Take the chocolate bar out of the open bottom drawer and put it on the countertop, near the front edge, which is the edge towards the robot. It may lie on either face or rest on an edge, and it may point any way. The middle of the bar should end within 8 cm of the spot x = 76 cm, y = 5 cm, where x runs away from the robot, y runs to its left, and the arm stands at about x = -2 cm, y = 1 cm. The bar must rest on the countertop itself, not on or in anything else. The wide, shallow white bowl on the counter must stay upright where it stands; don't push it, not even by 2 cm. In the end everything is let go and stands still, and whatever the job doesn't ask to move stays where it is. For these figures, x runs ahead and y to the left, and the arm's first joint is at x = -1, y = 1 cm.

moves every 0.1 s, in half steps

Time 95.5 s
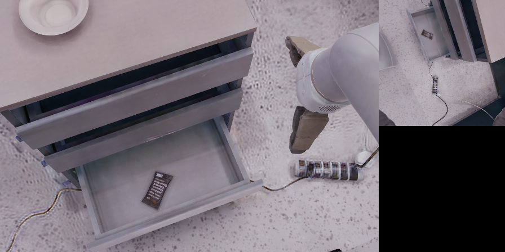C569 R541693334477595523499523403176e575652230

R487528501499496498483
R477556502497494495483
R472566503496492493492
R472566503496490491483
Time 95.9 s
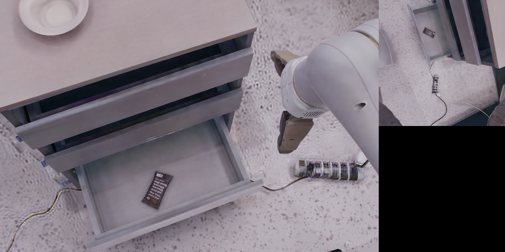C569 R537701335479596521503522402159e575652231

R470568503496490491483
R470566503494490492491
R470566503494488490482
R470568504494486490483
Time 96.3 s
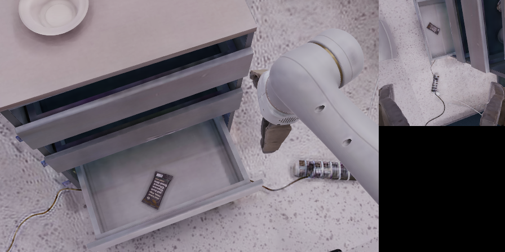C569 R531716336485598516513518403131e574653237

R468568502492486490492
R470568503492486490482
R468568502492486490483
R470568503492486490492
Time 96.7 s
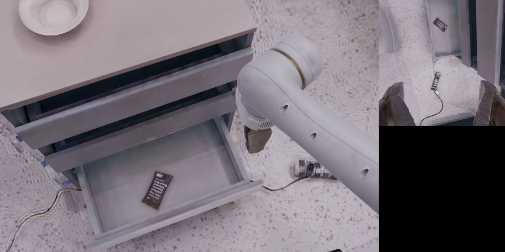C569 R525729336491599510523512404110e572654245

R468568504492484492482
R468570504492484492483
R468570502494484492492
R468570502494482492495
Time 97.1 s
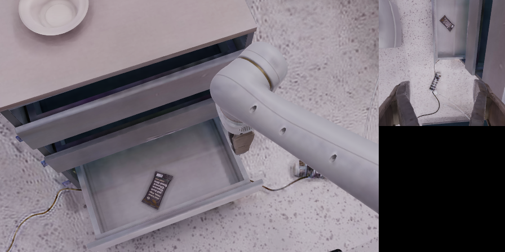C569 R520741337496600506533507406093e570656253

R470568503493482494495
R470568503493482494500
R471570501495482495500
R469572500497482497500
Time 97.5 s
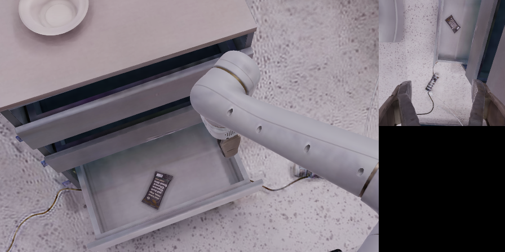C569 R515755338500600502545502411089e567659262

R471568501498482499500
R473568501498482499500
R473570501498482499500
R471570501498484499500
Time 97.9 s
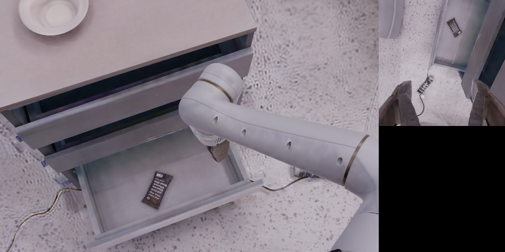C569 R508770339499600502557502418089e564663271

R473570501498484499500
R473570499498482499500
R473570499498482499500
R471570499498482499500
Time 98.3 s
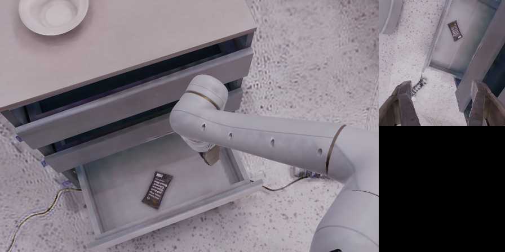C569 R503784339499600502566502425089e561668279

R471572499498482499500
R473570499498484499500
R473570499498484499500
R473572499498484499500
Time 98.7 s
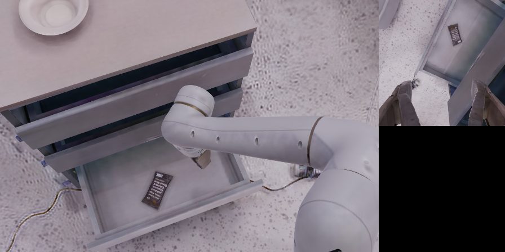C569 R498797340499600502575502434089e556673288

R474572497498484499500
R476572498498484499500e466528543
R477572500498486499500e464530542
R477570500501486498500
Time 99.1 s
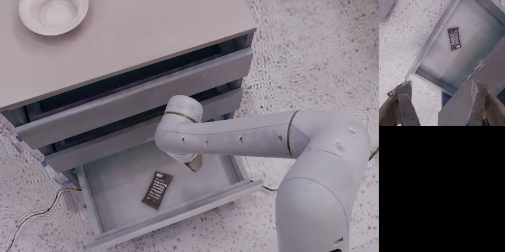C569 R493809341499600501581502441089e551678296

R478572498501486498500
R478572498498488499500
R478572498498488499500
R477572500498488499500
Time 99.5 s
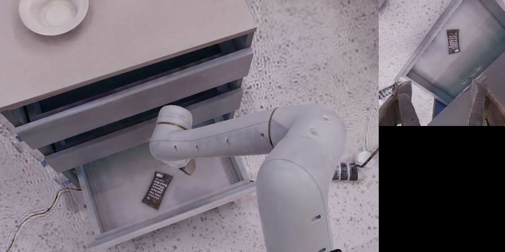C569 R489823341499600502586502449089e545686304

R477572500498490499500
R479572501498490499500
R480572499499492498500
R478574498499494498500
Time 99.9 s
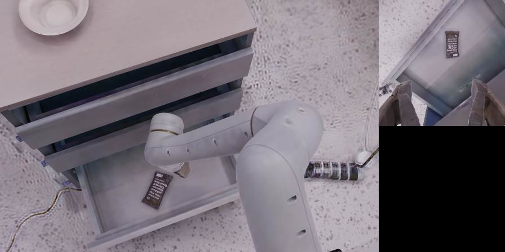C569 R484837342499600502589501455089e538695311

R478572498498494499500
R480572499
R482574499
R482574499
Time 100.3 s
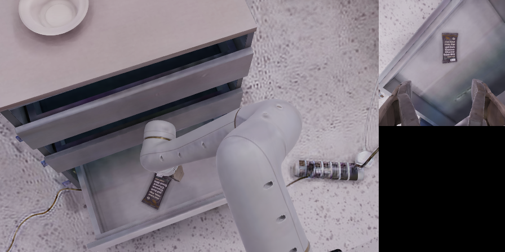C569 R479853342499600501590501457089e530706318

R482574497
R482574497
R484574498
R486574498
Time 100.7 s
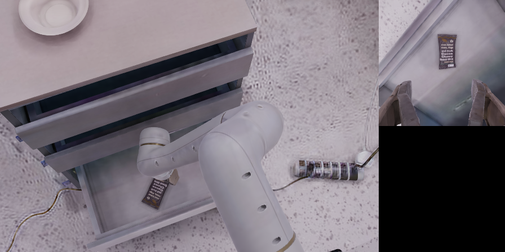C569 R476865343499600501590501457089e524716322

R486576498
R486574498
R488574497
R488576497
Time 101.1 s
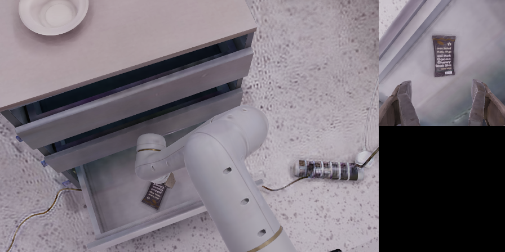C569 R472881343499600501590502457089e517729325

R490576497
R493570496
R497560495
R499548498
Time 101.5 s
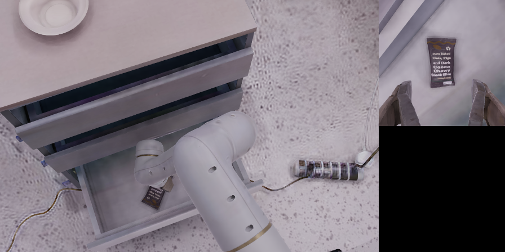C569 R470893343499600501590501457089e512739327

R501528498
R501522498
R499524502
R500524500
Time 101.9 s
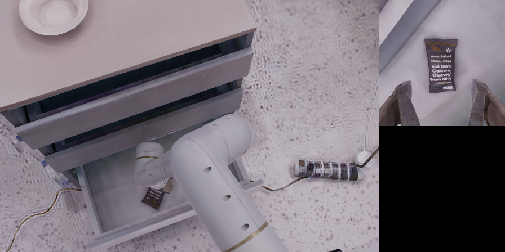C569 R470898343499600501590501457089e510743327

R501520498
R500516500
R500514500
R500514500
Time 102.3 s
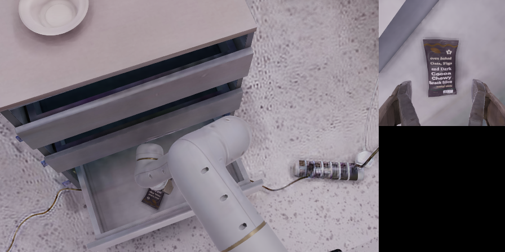C569 R470901343499600501590501457089e509746327

R500512500
R500512500
R501510502
R502506501
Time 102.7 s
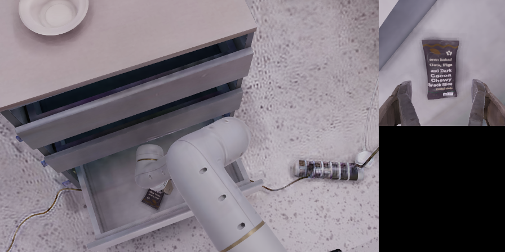C569 R470903343499600501590501457089e509748327

hold
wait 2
R499526496
R498548491502498501500
R499548489
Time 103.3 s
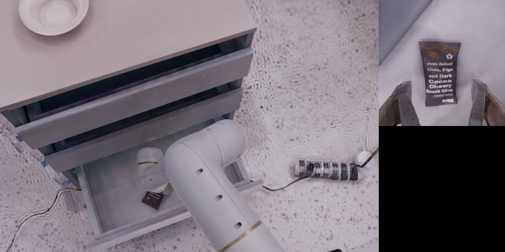C569 R470908342499600502591502458089e507752327

R502536492
R501518498500500500460
R502506499500500500460
R499500502500500500460
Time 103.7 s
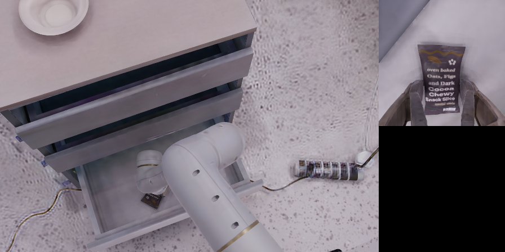C569 R469911342498600502591502458055e506755327

R504502499501500498460
R504502499501500498460
R504502499498500499460
R504502499
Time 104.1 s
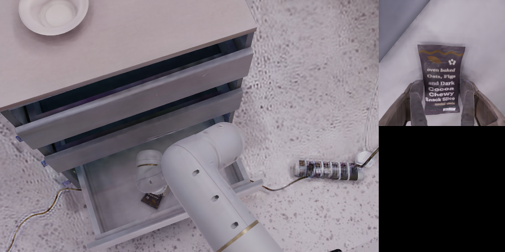C569 R469911342499600501591502458055e506754327

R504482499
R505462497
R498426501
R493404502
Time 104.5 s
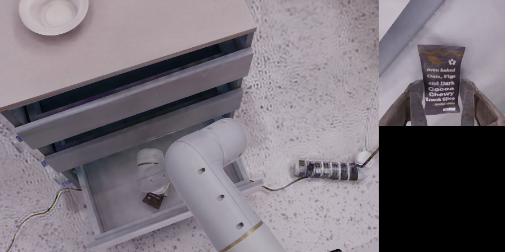C569 R471905340500600501591500458055e508749327

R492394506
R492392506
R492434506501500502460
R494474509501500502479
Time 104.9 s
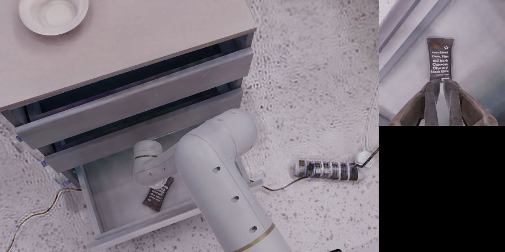C569 R470887341499600501591501458002e513734326

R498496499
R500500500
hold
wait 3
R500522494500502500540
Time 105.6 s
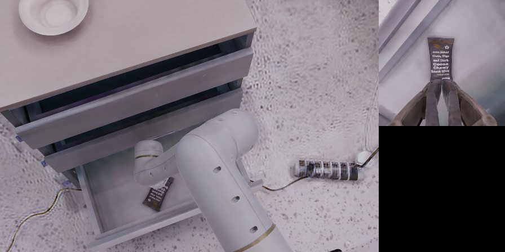C569 R471887341499600501591501458000e513734326

R501544488500502500540
R504560486498502499540
R502564494499502498540
R503566497501502498540
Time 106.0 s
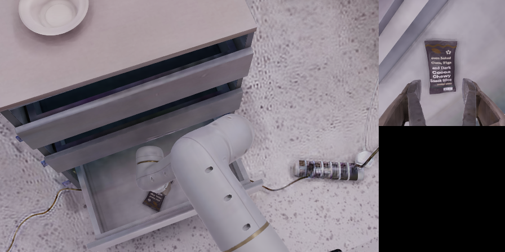C569 R471899340499600501590502456070e511743327

R501566496500502500527
R503552497498502499510
R503540497
R501532498
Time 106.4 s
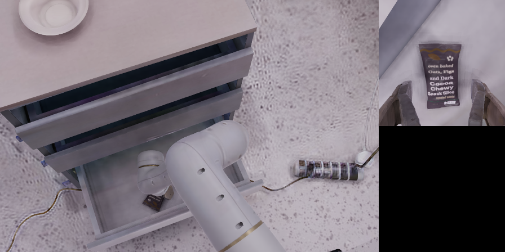C569 R471908340499600501589501455088e508751327

R501530498
R501516498500500500460
R502506499500500500460
R501500502501500498460
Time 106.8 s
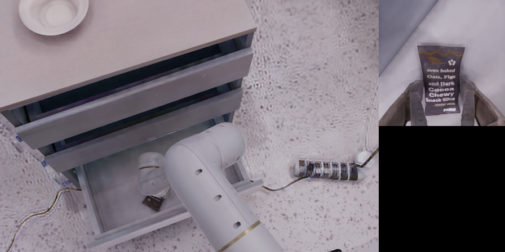C569 R470911340499600501589502455055e507755327

R502500501501500498460
R502500501500500500460
R502502501500498500460
R501482502
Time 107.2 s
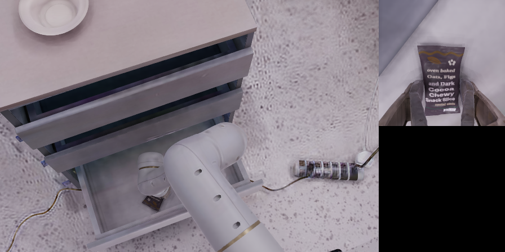C569 R471911340499600501589501455055e508753327

R501460502
R496426507
R492404506
R491396510
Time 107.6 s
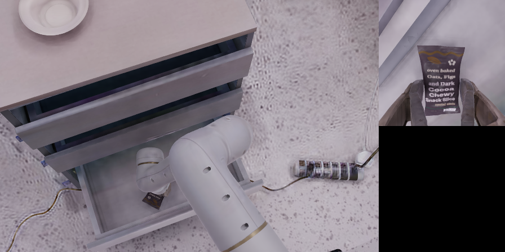C569 R471897339500600500589500455055e511743327

R492394508
R492434508
R492474508
R496496499
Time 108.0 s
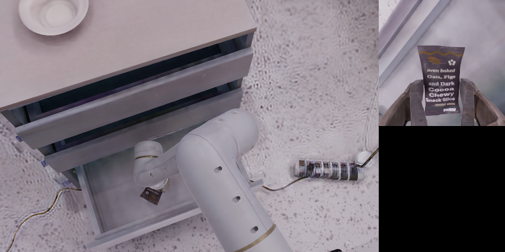C569 R471887341499600501589501455055e514733326

R499498498
R498498499
hold
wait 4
R498468499502502501490
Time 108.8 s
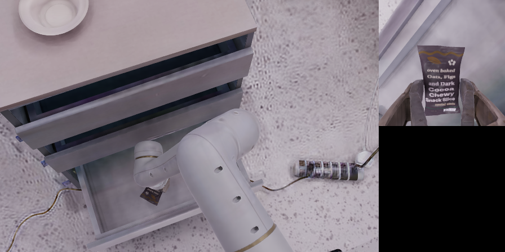C569 R471886340499600501589501455055e515732326

R498438499503504503490
R498408506505506503490
R502392507507506504490
R500384508507506506490
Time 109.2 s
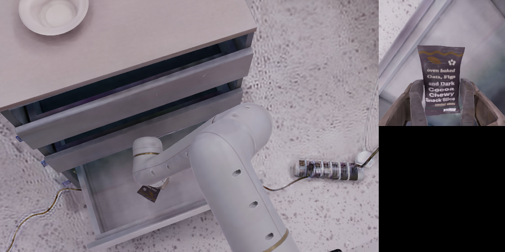C569 R471868340497600504587505451055e521718322

R502384509507508506490
R502384509509508506490
R500384506509508506490
R502384509509508506490
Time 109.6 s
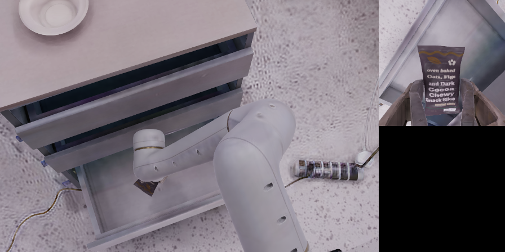C569 R471848340494599508584510447055e529703316

R502384509509508506490
R502384509509510506490
R502384507509510506490
R504386507511510507490
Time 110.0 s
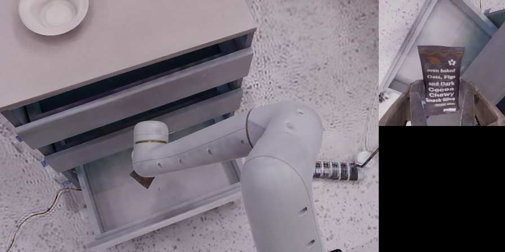C569 R471822341490598515580517442055e539686305

R504386507511510507490
R502384507509508506490
R502384507511510507490
R502384507511510507490
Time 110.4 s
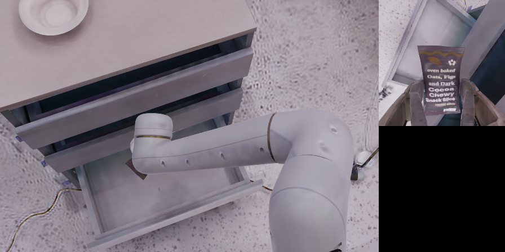C569 R471799342486597521574524438055e546674292

R503384505511510507490
R500384506511510507490
R500384506509510506490
R500384506509508506490
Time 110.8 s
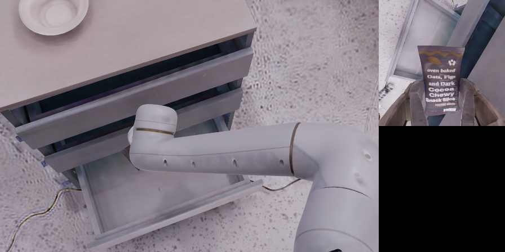C569 R472777342484595528569531434055e553665279

R500384506511508507490
R501384504511508507490
R499384504509508506490
R497386510509508506490
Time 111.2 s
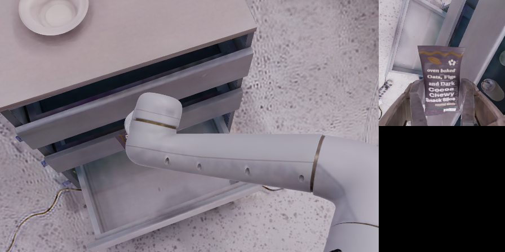C569 R472753343482592534563537432055e557659268

R496388515509508506490
R495390528507508506490
R490394537505506505490
R484404552505506503490
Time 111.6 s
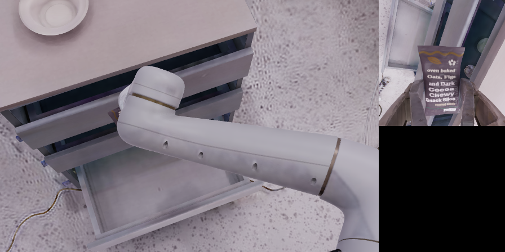C569 R471731349481590539558542431055e557657265

R479412563505504503490
R477438562
R480460559
R482476559
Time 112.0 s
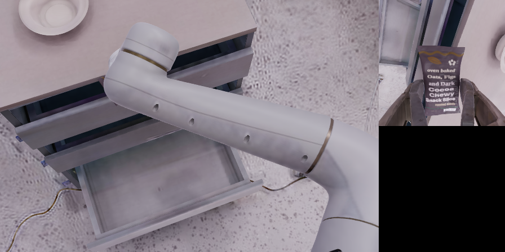C569 R468718361480589541557544431055e553659271

R481480563
R481490565
R478496567
R478508567493502496490
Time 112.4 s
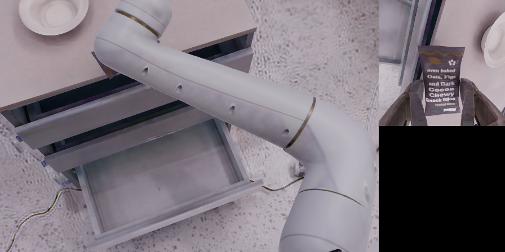C569 R465714374480590540557544430055e545663281

R480516567487502495490
R475530562485500494490
R477536556487500493490
R483530535493500496490
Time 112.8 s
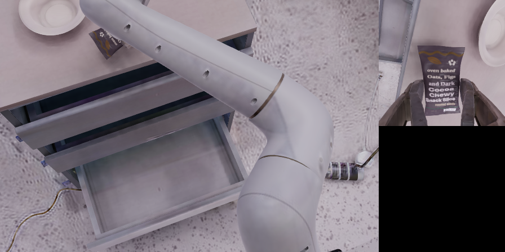C569 R462718385484593532558535427055e533670293

R486532523493500496490
R492530521493500496490
R491534518493500496490e464512518
R494528515495500497490e468506510
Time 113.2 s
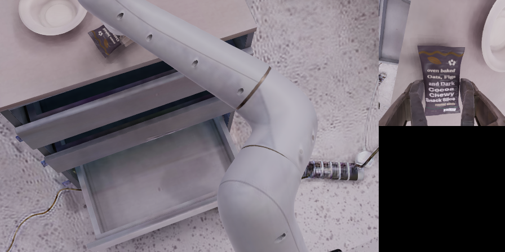C569 R460724389486595527559530425055e528673298

R495518513
R495518505495500497490
R499516502493500496490
R497516503493500496490
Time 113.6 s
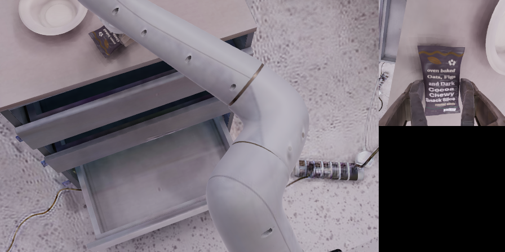C569 R460726390488596524560526424055e524675299

R498516501493500496490e474502504
R498512501e478494498
R499510502
R498510501
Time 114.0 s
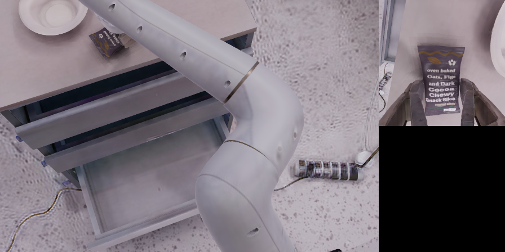C569 R460729390489597521560523424055e521675300

R499508502
R500506500
R502504501e495494495
Re495494495
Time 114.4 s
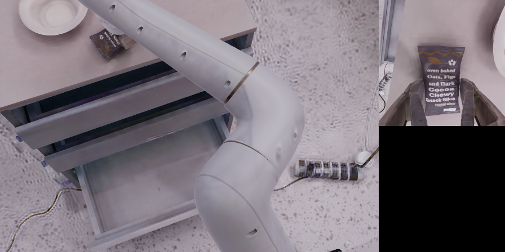C569 R460729390489597521560523423055e521674300

hold
hold
hold
hold
